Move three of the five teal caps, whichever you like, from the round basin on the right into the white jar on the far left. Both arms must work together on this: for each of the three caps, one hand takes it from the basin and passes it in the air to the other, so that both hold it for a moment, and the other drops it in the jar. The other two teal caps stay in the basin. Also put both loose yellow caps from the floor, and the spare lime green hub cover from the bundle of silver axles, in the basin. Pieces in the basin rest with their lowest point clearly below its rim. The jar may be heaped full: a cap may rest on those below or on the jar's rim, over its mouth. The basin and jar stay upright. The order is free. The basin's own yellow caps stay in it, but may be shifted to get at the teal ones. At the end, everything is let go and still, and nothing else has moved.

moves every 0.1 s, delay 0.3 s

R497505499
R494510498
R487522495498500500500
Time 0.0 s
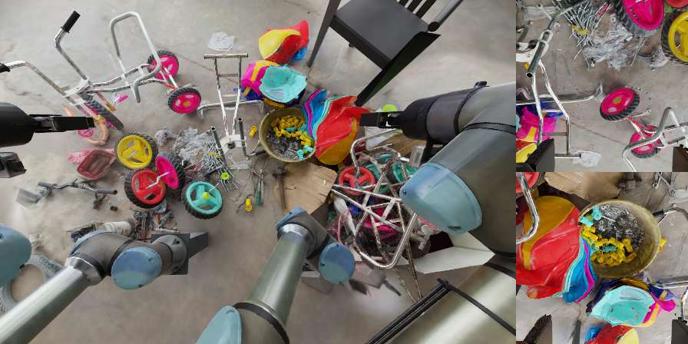C577 R574601305499589546400499500087 L388598302497587550400498498088

R482530493
R474545489496500500495
R469554487496500499495
R464562485495499499491
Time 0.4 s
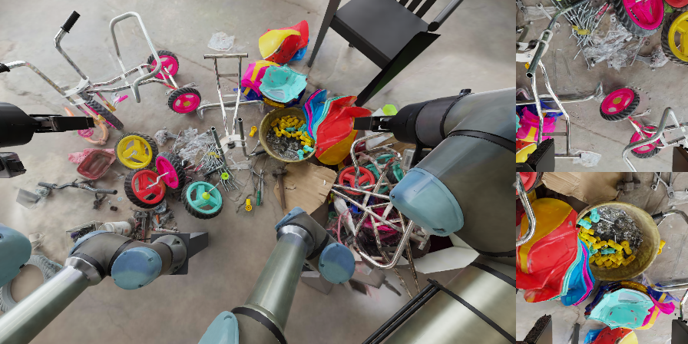C577 R570608303499590544400498500087 L388598302497587550400498498088

R462564485495499499500
R461566484495499500493
R461566484495500500500
R462566484495500500494
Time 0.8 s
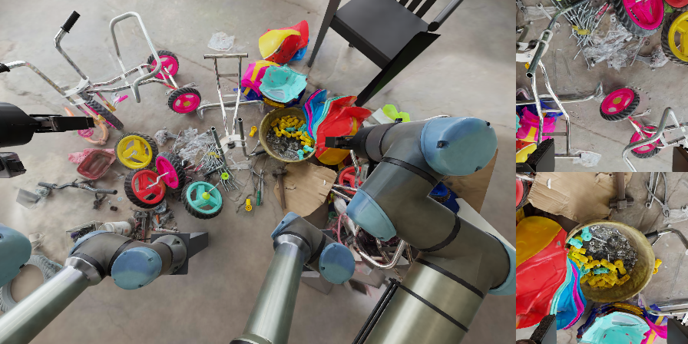C577 R558628298499592539400499500078 L388598302497587550400498498088

R462565485495500500500
R462566484495499500494
R461566484495499500500
R462567484495499499494
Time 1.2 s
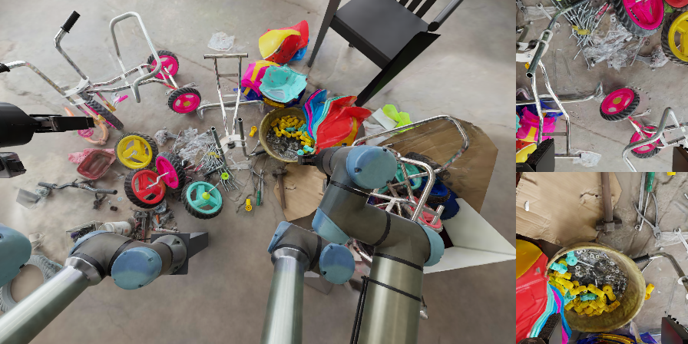C577 R544652293499594533400499500072 L388598302497587550400498498088

R462567485494500499500
R462567484494500499493
R461566484494500500500
R461567483495499500494
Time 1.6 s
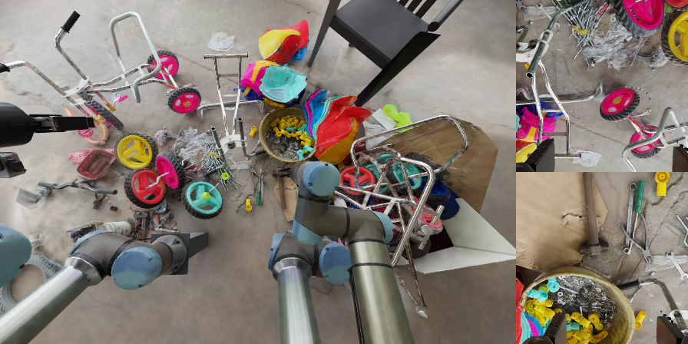C577 R530676287500596527400500499066 L388598302497587550400498498088

R462566484495499500500
R462567483495499500494
R462567484495500500500
R462567483495500499493
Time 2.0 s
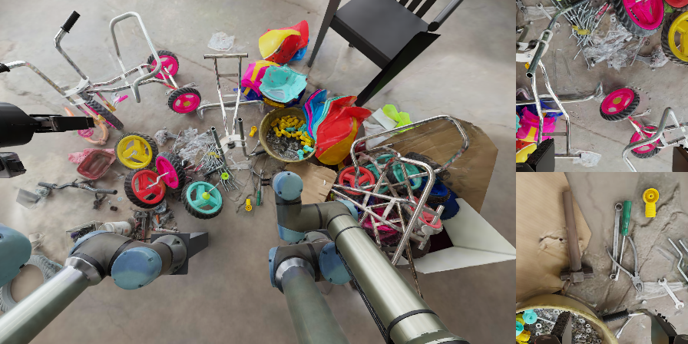C577 R516700282499598521400500498060 L388598302497587550400498498088

R462567484495500499500
R462567484494499499494
R463567485494499500500
R465568486494499500493
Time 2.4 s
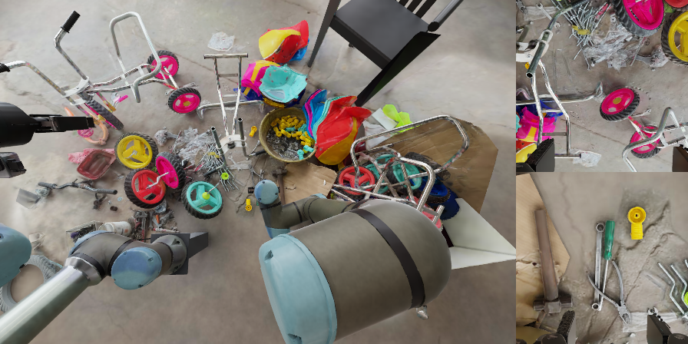C577 R503724276500599515400500498053 L388598302497587550400498498088

R468570487495500500500
R473572488495500500495
R478572490495500500500
R486568493495499500500
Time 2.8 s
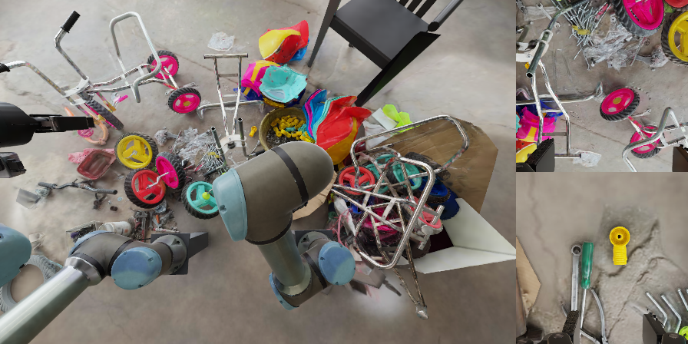C577 R490749271500600508400500497046 L388598302497587550400498498088

R492562496496499500500
R498547498
R499535499498500500500
R500517500
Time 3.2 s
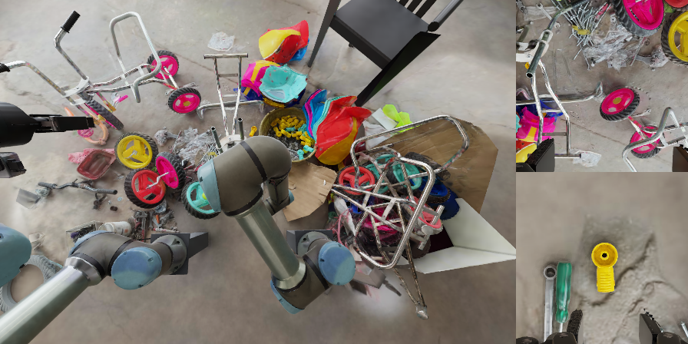C577 R484773268500600502400500496045 L388598302497587550400498498088

R500507501
R500501500
hold
hold
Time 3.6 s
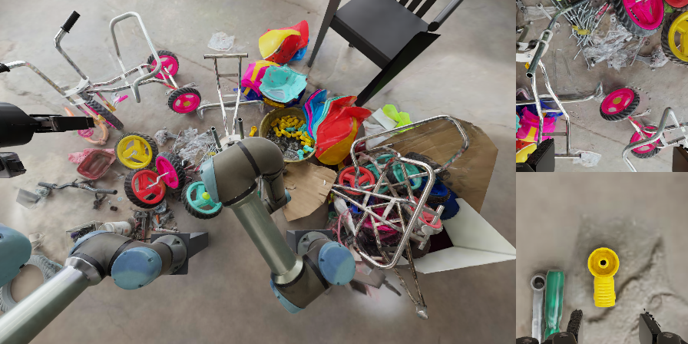C577 R484782268500600500400500496045 L388598302497587550400498498088

hold
R500506500
R500512500
R500517500
R500511500500499500500
R501511500
R501512500
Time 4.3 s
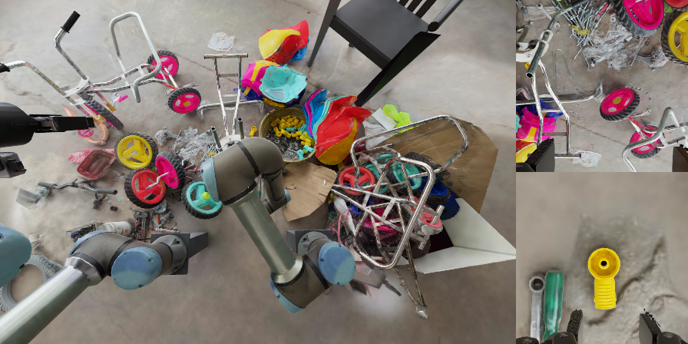C577 R484786268500600500400500496045 L388598302497587550400498498088

R501517500500499500500
R500517500
R500517500
R500517500500499500500
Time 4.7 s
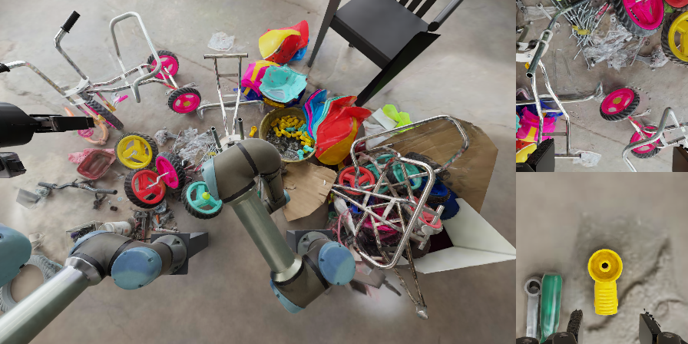C577 R484790268500600500400500495045 L388598302497587550400498498088

R500511500
R500511500
R500512501
R501517500500499500500
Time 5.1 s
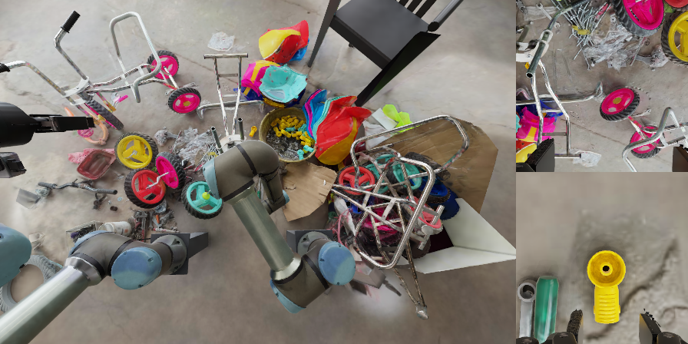C577 R484796268500600500400500494045 L388598302497587550400498498088

R501516500
R501516500
R500514501500499500500
R500513501
